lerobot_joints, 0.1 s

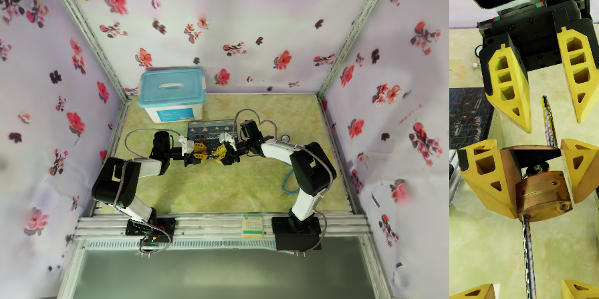R joints 31 101 57 -4 -60 -30, 267 23 134, -16 92 -36, 97 8 -22, 31. L joints -13 91 31 40 70 23, 277 77 154, 9 -99 -12, -99 -9 -6, 29. Camera -165 -3 950, 50 -1 -87, -1 -100 0
{"right_j1.pos": 30.5, "right_j2.pos": 101.1, "right_j3.pos": 57.3, "right_j4.pos": -3.5, "right_j5.pos": -60.3, "right_j6.pos": -29.9, "right_grip.pos": 33, "left_j1.pos": -13.2, "left_j2.pos": 90.6, "left_j3.pos": 30.6, "left_j4.pos": 40.1, "left_j5.pos": 70.3, "left_j6.pos": 22.6, "left_grip.pos": 31}

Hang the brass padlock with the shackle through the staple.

{"right_j1.pos": 31.6, "right_j2.pos": 102.4, "right_j3.pos": 58.3, "right_j4.pos": -1.0, "right_j5.pos": -60.2, "right_j6.pos": -28.4, "right_grip.pos": 32, "left_j1.pos": -13.2, "left_j2.pos": 90.6, "left_j3.pos": 30.6, "left_j4.pos": 40.1, "left_j5.pos": 70.3, "left_j6.pos": 22.6, "left_grip.pos": 21}
